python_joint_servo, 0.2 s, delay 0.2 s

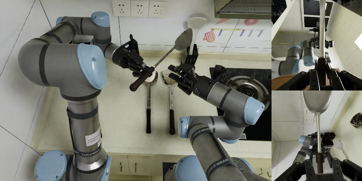R joints -87 -66 -153 22 136 77, 334 -175 347, 63 75 -21, -13 -16 -98, 42. L joints -90 -117 -90 -171 41 103, 345 -87 328, -63 -75 20, 13 15 98, 24. Camera -157 -55 994, 53 2 -85, 4 -100 0
right.servo_j([-1.526, -1.157, -2.677, 0.389, 2.379, 1.339])
right.gripper.move(0.042)
left.servo_j([-1.573, -2.041, -1.568, -2.981, 0.715, 1.801])
left.gripper.move(0.024)

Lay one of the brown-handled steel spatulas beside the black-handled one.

right.servo_j([-1.524, -1.158, -2.678, 0.389, 2.379, 1.339])
left.servo_j([-1.575, -2.044, -1.567, -2.992, 0.714, 1.806])
left.gripper.move(0.000)
